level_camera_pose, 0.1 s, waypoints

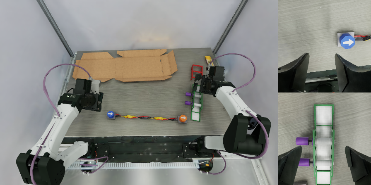R 371 748 448, 13 79 60, 98 0 -21, 84. L -254 728 332, 7 89 46, 99 1 -16, 51. Camera 853, -1 87 50, 100 2 0
R593687362513579560598500479084 L437682333507589546599501484051

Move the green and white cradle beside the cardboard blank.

R591684359516574565597500476083 L437682333506589545599500485050
